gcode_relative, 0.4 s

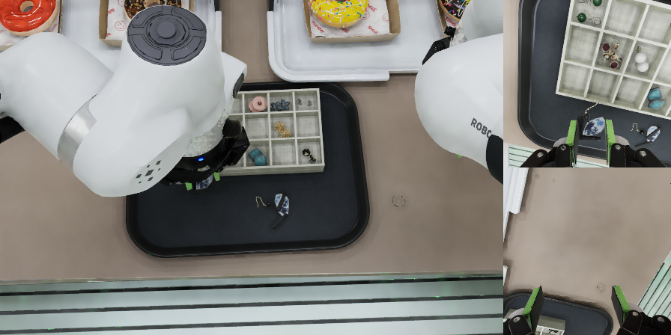R 352 -260 112, 0 0 -100, -94 -34 0, 83. L 302 70 62, 0 0 -100, 30 -95 0, 31. Camera -3 3 866, 37 0 -93, -2 -100 -1

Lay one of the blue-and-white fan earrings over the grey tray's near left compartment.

T2 G91 G1 X34.9 Y23.6 Z-2.4 A-0.1 B0.0 C15.8 S0.0
